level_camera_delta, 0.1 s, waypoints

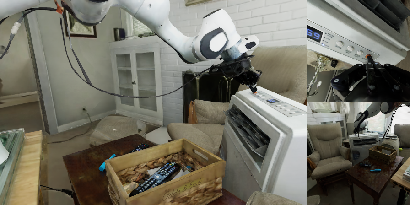R 395 157 752, 55 82 14, -40 11 91, 0. Camera 425, -1 24 97, 100 6 0

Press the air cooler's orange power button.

R505505498501501500500
